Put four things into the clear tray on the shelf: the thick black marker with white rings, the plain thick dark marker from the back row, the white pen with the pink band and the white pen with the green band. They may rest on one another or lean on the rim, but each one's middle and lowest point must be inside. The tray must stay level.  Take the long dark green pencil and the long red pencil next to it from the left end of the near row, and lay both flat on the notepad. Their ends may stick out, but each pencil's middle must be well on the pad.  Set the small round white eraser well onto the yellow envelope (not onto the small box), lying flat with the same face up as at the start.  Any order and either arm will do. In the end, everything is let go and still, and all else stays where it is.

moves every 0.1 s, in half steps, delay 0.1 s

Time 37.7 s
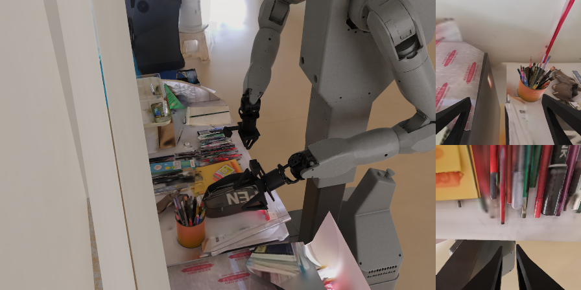C540 R528864677497600498474501597016e562757767 L513808548412543479476500597089e663778597 E475562

R475514488
R484508493
R487508496
R487508496e478500492
R485510495e476498490
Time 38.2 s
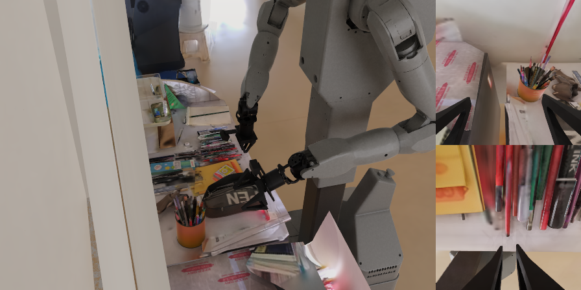C540 R525867675497600498474501597016e561759764 L513808548412543479476500597089e663778597 E475562

R475506495
R473506497
R483506497
R491504498
R496502499
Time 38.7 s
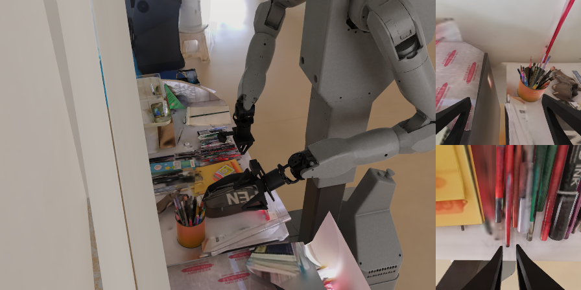C540 R523868674497600499474501597016e557759762 L513808548412543479476500597089e663778597 E475562

R496502499
R496502501
R496502499
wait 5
R500504498502504502500
R499504494502506500500
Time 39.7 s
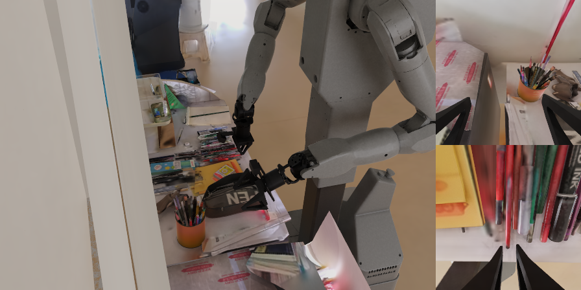C540 R522868674497600499475500597016e557759762 L513808548412543479476500597089e663778597 E475562

R501510494
R502518498
R502516502
R503510504e490498500
R504506501e488496502
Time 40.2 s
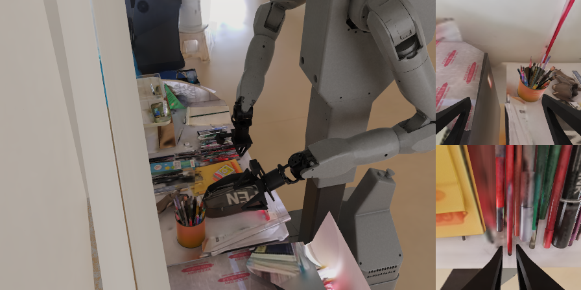C540 R521870673497600499477500597016e557760760 L513808548412543479476500597089e663778597 E475562

hold
R494500501
R498502502
R503504504
R502504502
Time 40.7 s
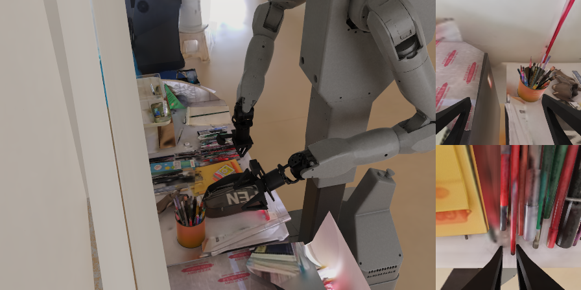C540 R522870672497600499477501597016e556760760 L513808548412543479476500597089e663778597 E475562

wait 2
R498502500500500502495
R498502500500500502495
R500502502500500500495
R502504502500500500495
R500504500500500500495
R500502500500500500495
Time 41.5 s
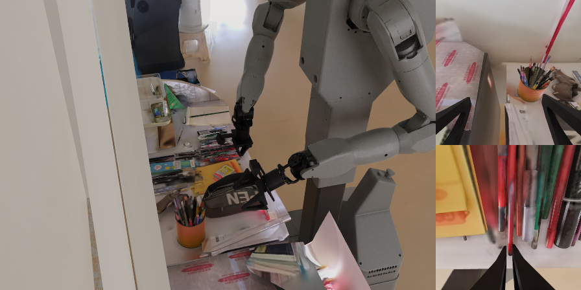C540 R521870673497600499477500597006e556759760 L513808548412543479476500597089e663778597 E475562

R502502498500500500495
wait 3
R500494500500500500507
R500484500
R500462500
R498444502
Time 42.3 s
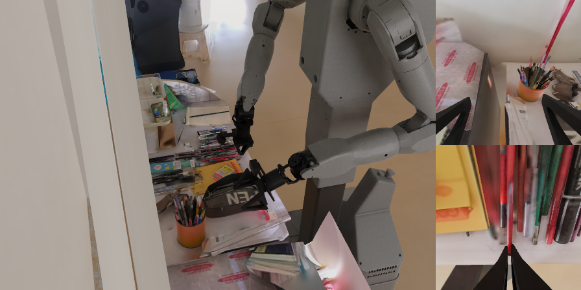C540 R522868672497600499477500597004e556759761 L513808548412543479476500597089e663778597 E475562

R494460501
R490486502e487490509
R494502503e490496502
R496502501
hold
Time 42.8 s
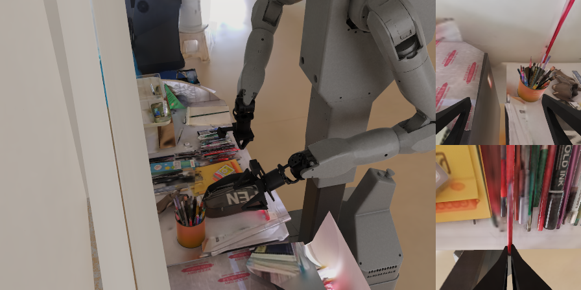C540 R522861673497600499477500597004e554756764 L513808548412543479476500597089e663778597 E475562

hold
hold
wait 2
R497502529
R493502556
R487502582
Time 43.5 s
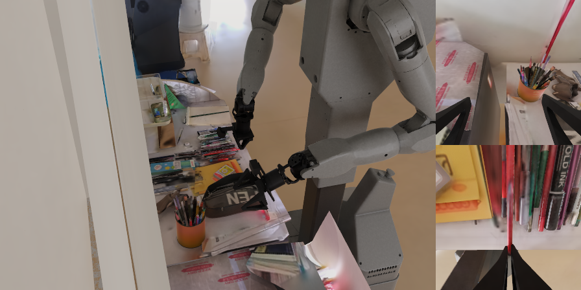C540 R522861674497600497477502597004e554755765 L513808548412543479476500597089e663778597 E475562

R485504591
R490504585502498500500
R498504553
R498504555
R496504562
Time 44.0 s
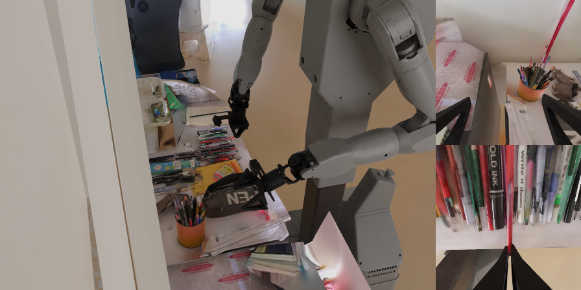C540 R518861692496600499477500597004e556746775 L513808548412543479476500597089e663778597 E475562

R494504576
R494504564
R496504562
R498502562500496498500
R496502576
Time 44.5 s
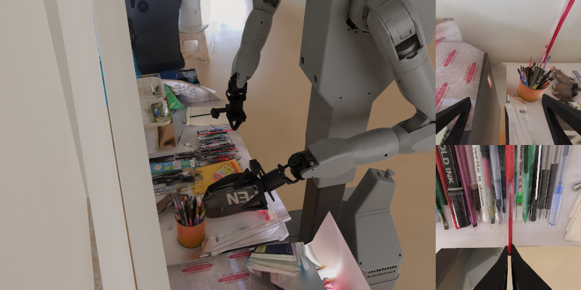C540 R516861705496600498477501597004e557739781 L513808548412543479476500597089e663778597 E475562

R494502564
R494506566
R498506564
R498504576
R498504564
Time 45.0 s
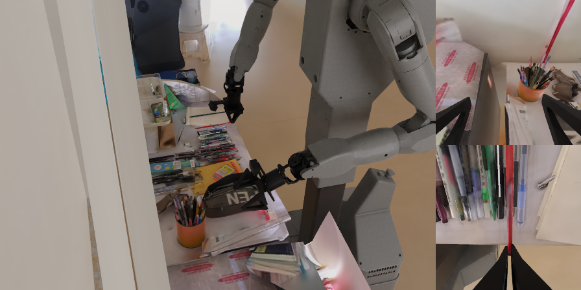C540 R513861718496600496475503597004e558732786 L513808548412543479476500597089e663778597 E475562

R494508564
R495512560
R499512549
R499514545
R495516540
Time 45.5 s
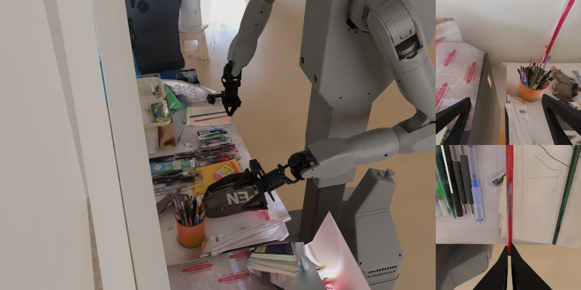C540 R511862732496600498476501597004e560728789 L513808548412543479476500597089e663778597 E475562

R499512525
R500514520
R499516518
R498516523
R501512514
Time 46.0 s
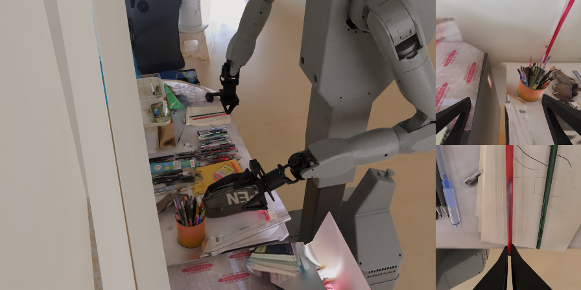C540 R509865738496600498476501597004e560727790 L513808548412543479476500597089e663778597 E475562

R502510508
R500512508
R500514510
R498514511
R500514508
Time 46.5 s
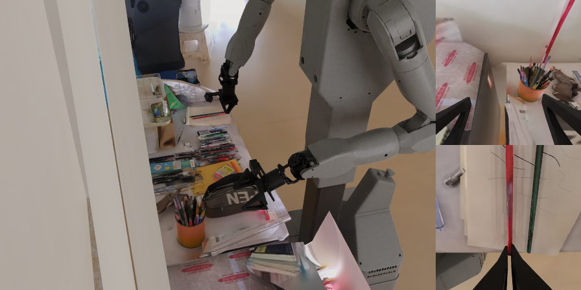C540 R508867742496600499476500597004e560728789 L513808548412543479476500597089e663778597 E475562

R501510506
R502506502500498500514
R502504500500498500514
R504504499500498500510
R504504499
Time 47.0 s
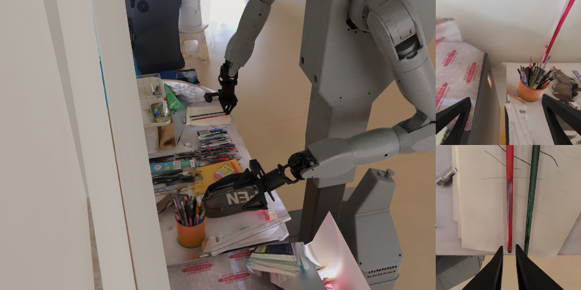C540 R508868743496600499475500597016e560728789 L513808548412543479476500597089e663778597 E475562

R504504499
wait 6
R503478495500500500495
R504452491500500500495
R516464464500500500495
R520490453502502500495
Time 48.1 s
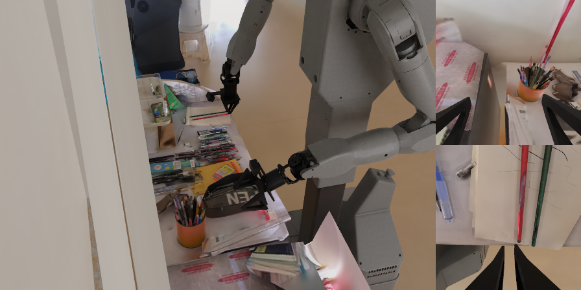C540 R511863740497600498474501597012e560726790 L513808548412543479476500597089e663778597 E475562

R526506434500500500495
R532510412496500499495
R535512418
R532514425
R533514426
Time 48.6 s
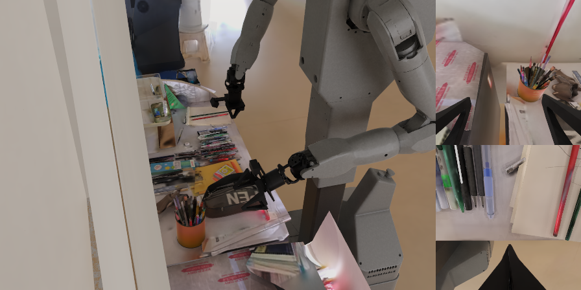C540 R516863726496600500475499597000e560731788 L513808548412543479476500597089e663778597 E475562

R532512425e512546477
R534512424e514548475
R542516425
R544518424
R530512433
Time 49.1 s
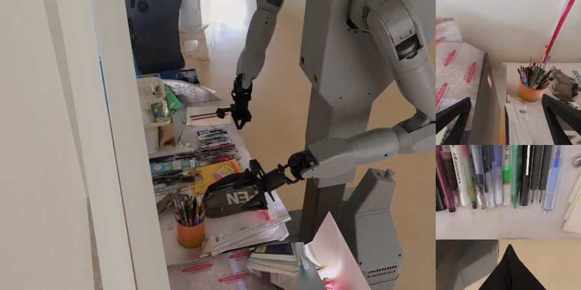C540 R522865709496600500475499597000e561740782 L513808548412543479476500597089e663778597 E475562

R510510445
R494510456
R491508473
R479506488
R472506493
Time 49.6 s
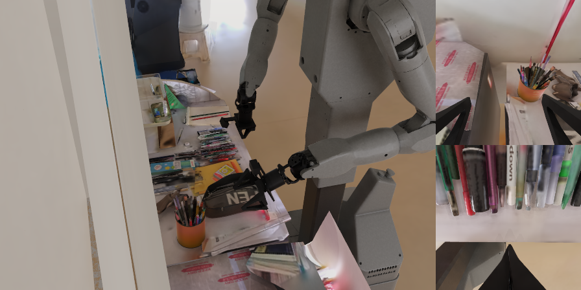C540 R525868697497600498475501597000e561747777 L513808548412543479476500597089e663778597 E475562

R467506496
R477502496
R482500491
R484502493
R482504493
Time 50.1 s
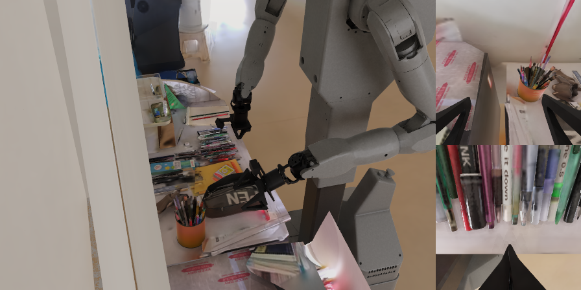C540 R520868697497600499475500597000e559748775 L513808548412543479476500597089e663778597 E475562

R480504494
R480502494
R483502495
R489502496
R493502497
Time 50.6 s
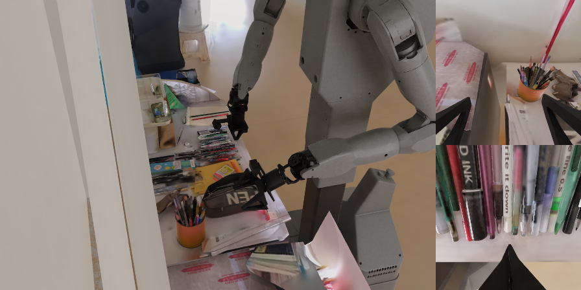C540 R517869697497600499475500597000e558749774 L513808548412543479476500597089e663778597 E475562

R496500499
hold
hold
hold
hold
hold
